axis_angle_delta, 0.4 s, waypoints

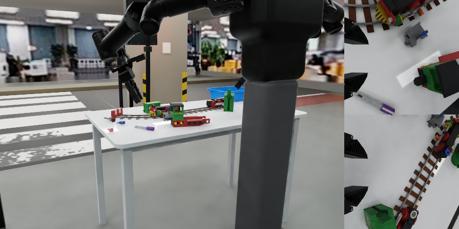R 325 -142 178, 50 34 -80, 61 -79 4, 46. L 448 381 126, -13 -42 -90, -87 48 -10, 45. Camera -729 828 344, 86 -46 -23, -47 -88 0

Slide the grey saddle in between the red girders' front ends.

right position: 0.1 0.0 0.0; rotation: -0.93 -0.29 0.21 0.1; gripper: 4.6
left position: 0.5 -4.5 -0.1; rotation: -0.41 0.15 0.90 17.6; gripper: 4.6
